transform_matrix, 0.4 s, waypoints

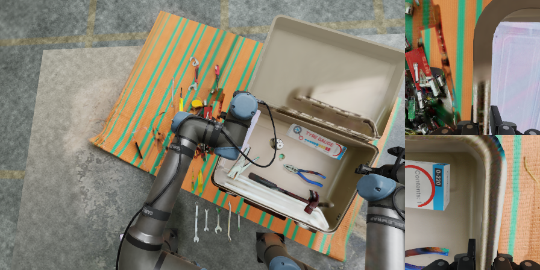R 408 -605 209, 0 1 -100, -37 -93 -1, 16. L 625 -81 213, 8 -3 -100, -36 -93 0, 16. Camera 461 -1 981, 13 8 -99, 1 -100 -8
right matrix: 0.930 -0.367 0.001 0.408 -0.367 -0.930 0.008 -0.605 -0.002 -0.007 -1.000 0.209; gripper: 0.016
left matrix: 0.929 -0.361 0.077 0.625 -0.360 -0.933 -0.029 -0.081 0.082 -0.001 -0.997 0.213; gripper: 0.016

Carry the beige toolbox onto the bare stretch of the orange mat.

right matrix: 0.924 -0.381 0.007 0.399 -0.381 -0.924 0.005 -0.631 0.004 -0.007 -1.000 0.177; gripper: 0.000
left matrix: 0.922 -0.378 0.077 0.624 -0.377 -0.926 -0.025 -0.105 0.081 -0.006 -0.997 0.179; gripper: 0.000
